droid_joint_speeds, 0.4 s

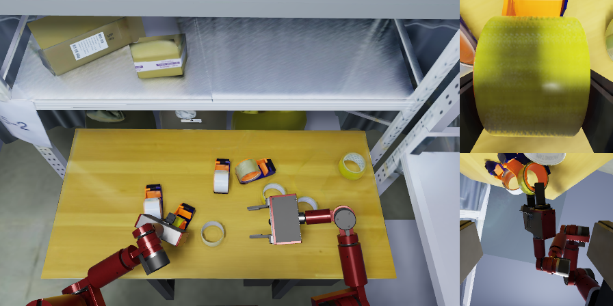R joints 126 -100 82 77 66 -87 -77, 382 -111 177, 1 96 -28, -97 -6 -22, 78. L joints -103 -96 153 -106 4 101 -38, 395 161 72, 31 -15 -94, -43 -91 0, 54. Camera 12 -7 1307, 48 -3 -88, -1 -100 2

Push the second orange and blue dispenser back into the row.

[0.00, 0.00, 0.00, 0.00, 0.00, 0.00, 0.00, 0.00, -0.10, -0.11, -0.42, -0.05, -0.30, 0.01, 0.17, 0.45]
